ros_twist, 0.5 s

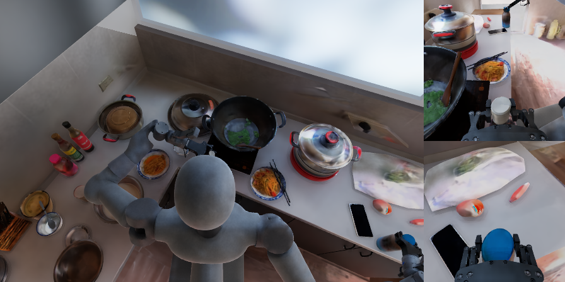R 45 -829 149, 64 -53 -55, -64 -77 0, 52. L 338 8 228, -19 -91 -38, -98 20 0, 30. Camera -130 -17 1145, 51 3 -86, 7 -100 1

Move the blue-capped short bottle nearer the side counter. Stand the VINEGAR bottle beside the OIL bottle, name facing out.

right_twist: {linear: {x: -0.001, y: 0.000, z: 0.036}, angular: {x: 0.00, y: 0.00, z: 0.00}}
right_gripper: {position: 0.012}
left_twist: {linear: {x: 0.001, y: -0.001, z: 0.034}, angular: {x: 0.00, y: 0.00, z: 0.00}}
left_gripper: {position: 0.000}
